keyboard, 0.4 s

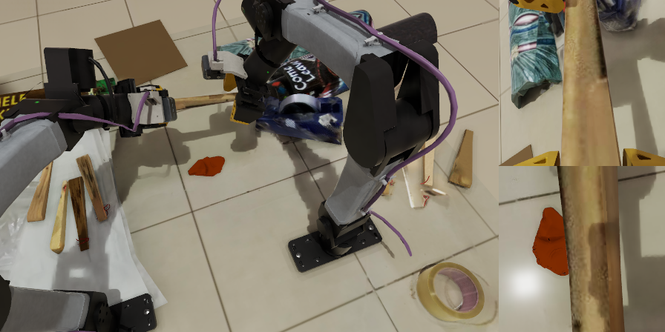R -41 513 455, -56 82 -10, -19 -1 98, 79. L -176 495 428, 62 55 56, 11 65 -75, 25. Camera 697, -1 86 50, 100 1 0

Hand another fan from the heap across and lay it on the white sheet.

R> d37 r12 w8 e6 l1 L> a41 f2 s25 k4 q8 x25
